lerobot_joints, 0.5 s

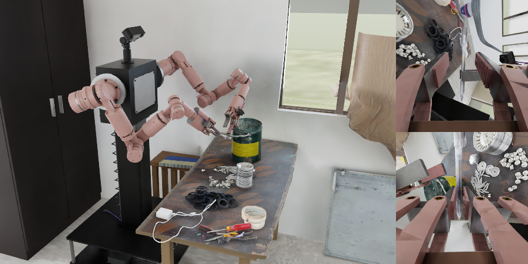R joints -67 115 88 -112 17 93 56, 408 37 273, 38 67 -64, -32 -55 -77, 10. L joints -134 -94 97 -84 -63 92 -26, 459 65 292, -8 -84 -54, -29 -50 82, 41. Camera 939 -1676 929, -32 88 -34, 94 34 0
{"right_j1.pos": -67.3, "right_j2.pos": 114.9, "right_j3.pos": 88.5, "right_j4.pos": -111.9, "right_j5.pos": 16.6, "right_j6.pos": 92.5, "right_j7.pos": 56.2, "right_grip.pos": 12, "left_j1.pos": -133.6, "left_j2.pos": -93.6, "left_j3.pos": 97.0, "left_j4.pos": -84.0, "left_j5.pos": -63.4, "left_j6.pos": 91.6, "left_j7.pos": -26.4, "left_grip.pos": 51}

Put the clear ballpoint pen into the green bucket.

{"right_j1.pos": -67.1, "right_j2.pos": 114.1, "right_j3.pos": 88.2, "right_j4.pos": -111.7, "right_j5.pos": 16.9, "right_j6.pos": 92.4, "right_j7.pos": 56.7, "right_grip.pos": 0, "left_j1.pos": -133.1, "left_j2.pos": -95.3, "left_j3.pos": 98.1, "left_j4.pos": -83.2, "left_j5.pos": -62.1, "left_j6.pos": 89.7, "left_j7.pos": -26.0, "left_grip.pos": 35}
